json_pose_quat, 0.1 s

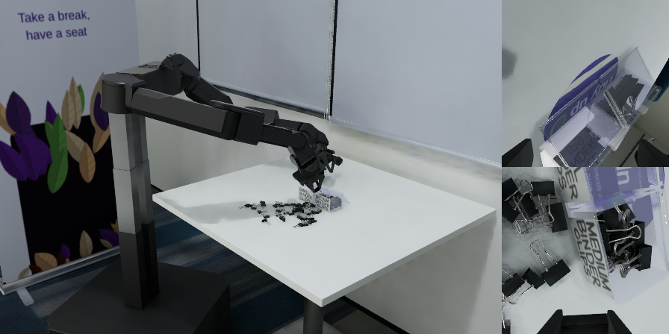R 615 17 98, 18 48 -86, 65 60 47, 24. L 598 263 58, 40 -72 -56, 62 -24 75, 60. Camera 987 -1670 802, -32 88 -34, 94 34 0
{"right": {"position": [0.615, 0.017, 0.098], "rotation": [0.006, -0.361, -0.894, -0.264], "gripper": 0.024}, "left": {"position": [0.598, 0.263, 0.058], "rotation": [0.468, 0.787, 0.401, 0.017], "gripper": 0.060}}

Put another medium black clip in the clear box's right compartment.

{"right": {"position": [0.634, 0.027, 0.100], "rotation": [-0.030, -0.320, -0.904, -0.283], "gripper": 0.019}, "left": {"position": [0.598, 0.264, 0.058], "rotation": [0.467, 0.787, 0.402, 0.018], "gripper": 0.061}}
